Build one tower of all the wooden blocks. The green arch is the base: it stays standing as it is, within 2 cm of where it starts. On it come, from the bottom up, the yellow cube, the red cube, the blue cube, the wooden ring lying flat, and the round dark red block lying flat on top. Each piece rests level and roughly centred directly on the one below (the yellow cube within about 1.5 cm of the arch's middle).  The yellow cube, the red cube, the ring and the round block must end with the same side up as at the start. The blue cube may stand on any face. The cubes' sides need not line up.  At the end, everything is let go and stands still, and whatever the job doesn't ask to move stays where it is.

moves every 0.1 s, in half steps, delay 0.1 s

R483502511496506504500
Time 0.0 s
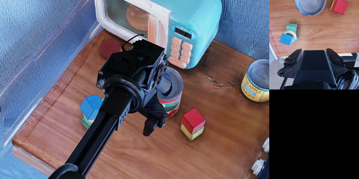C563 R498662322490599491420498560052

R465504524492510506500
R452504532487516513500
R442510539485518515500
R440512539485518515500
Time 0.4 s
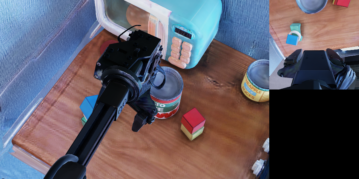C563 R493661325483598487430497571052

R446512533485514513500
R459510526488508509500
R467514522492506508500
R469516518492506506500
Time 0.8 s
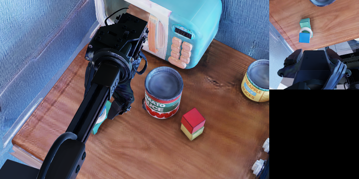C563 R484663331472594482442498581052

R473514515492504506500
R475512515494500506500
R479512513496500504500
R482510509
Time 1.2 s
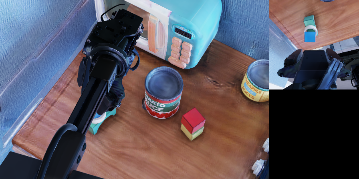C563 R481664333468593480446500584052

R486512507
R490516504
R490520504498498500500
R490516504
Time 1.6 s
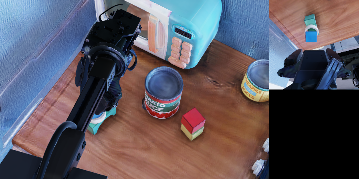C563 R481665333468592479447500585052

R492512504
R492508504
R490506506
R490506506
R492508504
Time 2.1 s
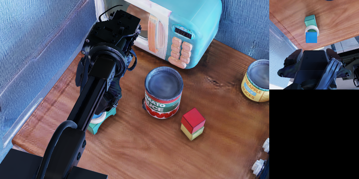C563 R480666333468592479447500585052

R494506504
R496502502
hold
hold
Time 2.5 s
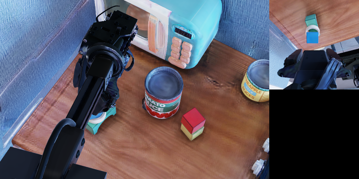C563 R479667333468592478446501584052

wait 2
R500516502502498500500
R500530504
R498550500
R496568496498498502500
R496556494496498502491
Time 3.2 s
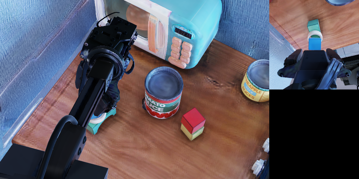C563 R480675335468593482446498584052

R498538494496498502491
R500516496498498502460
R500504498500500500460
R500502498500500500470
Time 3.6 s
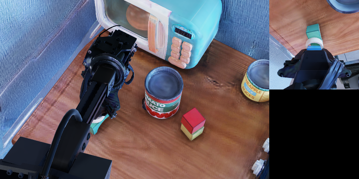C563 R479680335468593480445499584030

R500502498500500500471
R500500498500500500471
hold
R502488498500498500490
R504474500502498498490
R507468488508492492490
R511462477513486485490
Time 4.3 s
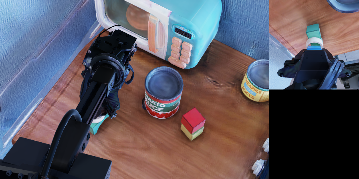C563 R479678334468593481444498583030

R520474465519484481490
R526488459523482479490
R524500455521480479490
R522506457521480479490
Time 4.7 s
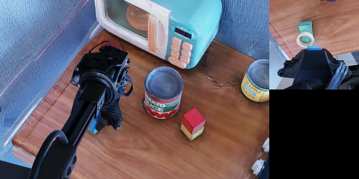C563 R482677326483598491433495574030

R520512459521482477490
R516516461521480477490
R512520467521478479490
R509524474519478481490
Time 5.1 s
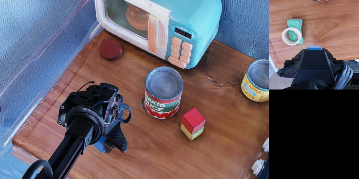C563 R485681320497600503424496565030

R505514482511486487490
R506514490506492492490
R506516498508492492490
R506518496506494492490
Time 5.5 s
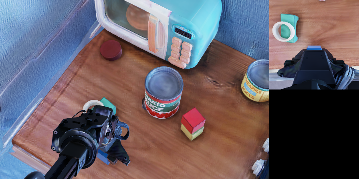C563 R486686317506599513418497558030

R504518494504494494490
R502516494502494496490
R502514496502494496490
R502510498502496496490
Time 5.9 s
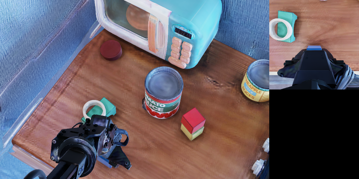C563 R487689316508598517416498555030

R500510498
R500512500
R502510500
R500506498
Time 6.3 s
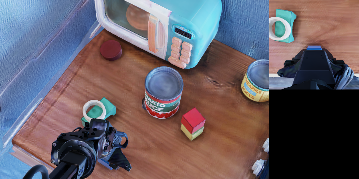C563 R487691316509598517416498554030

hold
hold
hold
hold
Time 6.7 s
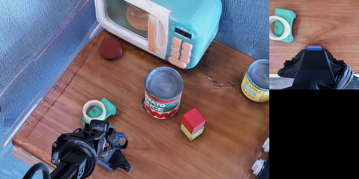C563 R487691316509598517416499554030

hold
hold
R500502500
R502504502
R500504500500500500514
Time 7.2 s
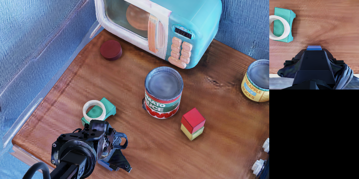C563 R487691316509598517416499554030

R500502500500500500514
R500502500498500500512
hold
hold
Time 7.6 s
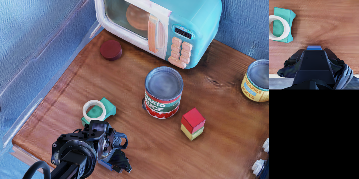C563 R487691316510598516416499554043

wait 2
R500478504502500500509
R502456508502498500509
R493430524500484502505
R488412541498472502500
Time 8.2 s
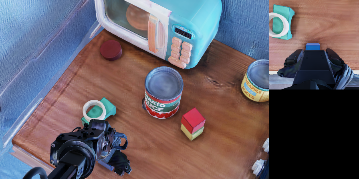C563 R486686315508599512413501550051

R481430559500472502500
R475458565498474504500
R475474557496476504500
R482492533496486502500
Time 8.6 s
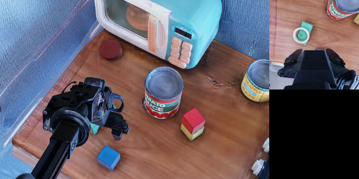C563 R484675326506599512406501534051

R485504525498490502500
R485508527496488504500
R487510527496490504500
R489510521498492502500
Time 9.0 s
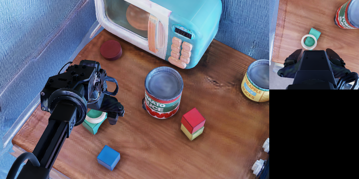C563 R481676332504599510403501525051

R489506517498494502500
R491504514498494502500
R493502512
R492506506
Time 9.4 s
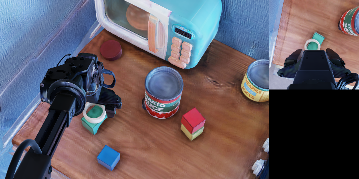C563 R480677334504599510403501522051

R494510502
R496512500
R496508500
R496502502
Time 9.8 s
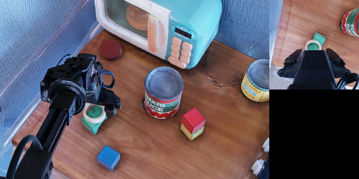C563 R480679335504600509402502522051

hold
R496498502
hold
R496498502
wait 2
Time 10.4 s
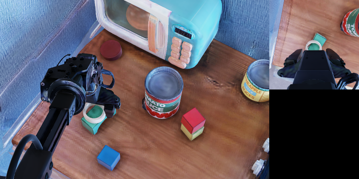C563 R480679335503600509402501522051

hold
hold
R502514500500498500500
R504528500500496498500
R508532498498500498500
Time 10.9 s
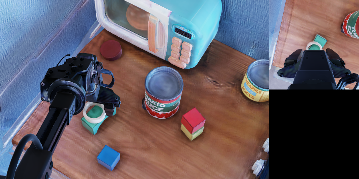C563 R480680336503599512402501521051

R510534494
R508520494498502500460
R506510494498502500460
R506504496498500500461
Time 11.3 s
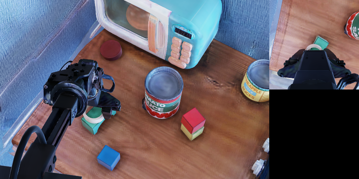C563 R480684336503599511402501520040

R504504496498500500461
R504502496498502498461
R502490498500502500490
R500476502
R524468491500488500490
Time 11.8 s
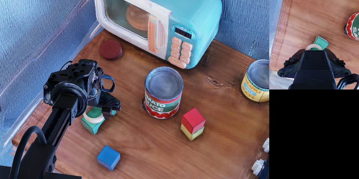C563 R480684336503599510402501520040

R545464476500474502490
R567474473502472500490
R581492472502474500490
R559498479502488500490
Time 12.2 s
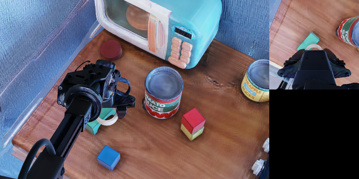C563 R487680333501599511400501497040

R553510477500490500490
R551522475498478500490
R551522479498484500490
R539528482498490502490
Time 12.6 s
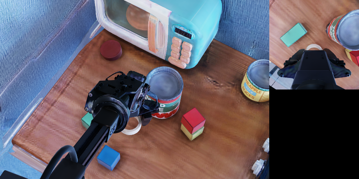C563 R497682328499599511402501479040

R525530487498492502490
R518528491498492500490
R514522491498494500490
R510518494500496502490
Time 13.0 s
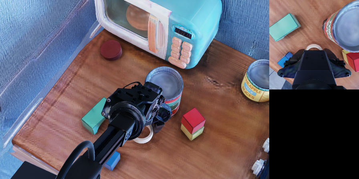C563 R500687327498599510404501472040

R510516494500496502490
R512514493
R508514494
R506514496
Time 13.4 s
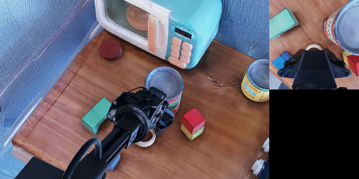C563 R502690327497599510405501469040

R504512496
R504508496
R504502498
R504500498
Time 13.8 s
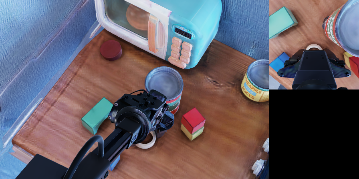C563 R502692326497599510405500469040

R504500496
R504500498
R504502498
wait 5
R500500500500498500514
R500500498500498500513
R500500500500500500510
hold
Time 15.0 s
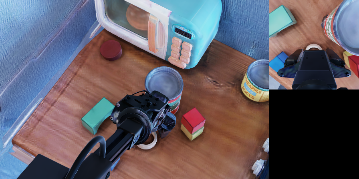C563 R502692326497599510405500469051

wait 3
R500482496
R500466492500498500500
R515446471500490500500
R532432454502482498500
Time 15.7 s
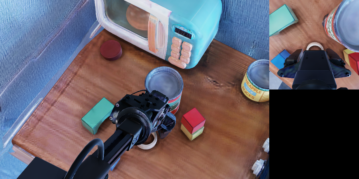C563 R502688324496600508406499465051

R562420467504480496500
R585414484506482496500
R584438508504484498500
R577460524502486496500
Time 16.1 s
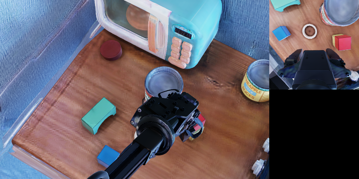C563 R515674319496600509413501450051

R559480527498488498500
R533496514496492500500
R513504519498494500500
R501504528498492500500
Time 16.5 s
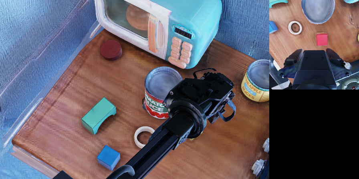C563 R522672324495600508416500446051

R499506530498492500500
R497506526498492498500
R493502524500492498500
R493500522500492500500
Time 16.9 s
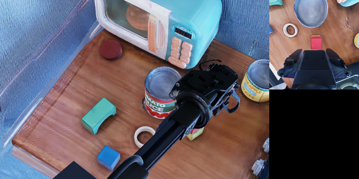C563 R524673328495600508417500444051

R495500516500494500500
R496506508
R496510504
R496510504
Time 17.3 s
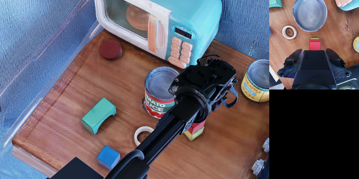C563 R523674329494600507418500443051

R496508502
R496502504
R496500504
R496500504
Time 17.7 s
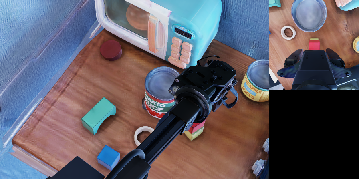C563 R524675329495600508418500443051

R496500504
R496500504
R496500504
hold
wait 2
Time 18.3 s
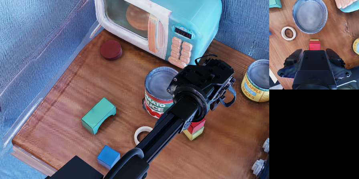C563 R523675330495600508419500442051

hold
R498510502
R496522504502500502500
R500536498500502502500
R507548490498506502500
R504540492498504502491
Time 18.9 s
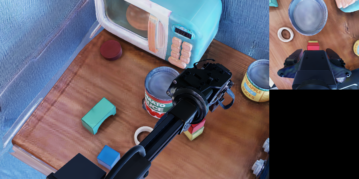C563 R524680331496600509419502442051

R502530492498504502491
R502514496500502502460
R502506496500502502460
R500502498500502502471
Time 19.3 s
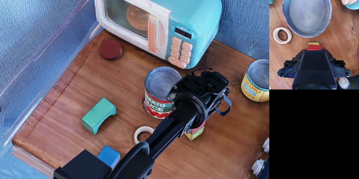C563 R523684330496600508419501442029

R502502498500502502472
R502502498500502502472
R502502496500502502472
R502484500
R502468504502500500490
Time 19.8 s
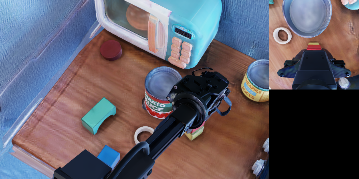C563 R523684330495600509419501442029

R495462480
R486460453
R483474439
R487498435504504496490
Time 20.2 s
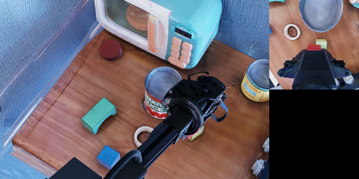C563 R520681325494600507420500441029

R489508438
R496500466
R501508482
R501522486
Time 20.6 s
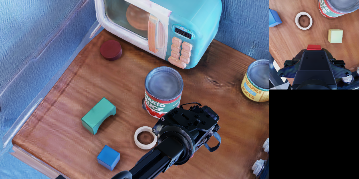C563 R517683315495600508419501442029

R499524486498502502490
R499520488
R499520488
R500516490
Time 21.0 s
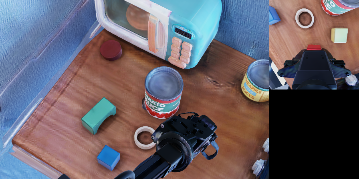C563 R517687313495600508419501442029

R502512492
R502510492
R504512496
R504512498
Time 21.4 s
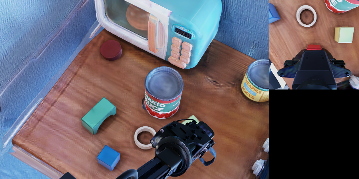C563 R517690312495600508419501442029

R502512498
R502504498
hold
hold
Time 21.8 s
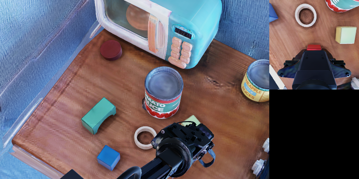C563 R517691312495600508419501442029

hold
R504500498
R504498498
hold
R502500498500500500515
R502500500500500500515
R502500500500500500512
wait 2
